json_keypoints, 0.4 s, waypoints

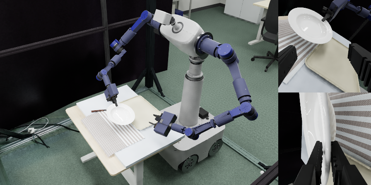R 550 -85 126, 11 80 -59, 11 -60 -80, 8. L 461 256 184, 22 -95 -21, -81 -29 50, 52. Camera 1280 1293 1302, -47 -68 -56, -83 56 0
{"right": {"points": [536.8, -181.2, 195.8, 548.2, -76.3, 136.8, 551.4, -93.2, 114.2]}, "left": {"points": [434.8, 370.7, 209.7, 431.3, 245.7, 202.3, 490.0, 266.9, 166.3]}}

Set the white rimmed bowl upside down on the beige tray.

{"right": {"points": [493.7, -164.6, 251.5, 503.4, -69.0, 178.9, 509.8, -82.1, 165.3]}, "left": {"points": [480.3, 330.9, 210.2, 455.2, 208.4, 205.3, 511.7, 219.0, 163.8]}}
